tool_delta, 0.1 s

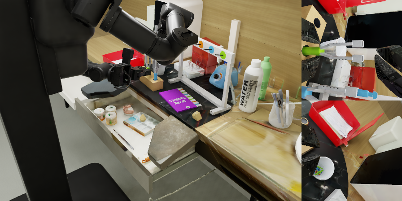R 19 540 1448, -16 69 71, 96 26 -4, 16. L -25 659 1401, 54 25 80, 83 0 -56, 28. Camera 737, -1 52 85, 100 1 0

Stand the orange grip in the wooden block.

R496489466494495504501 L500500500500500500501
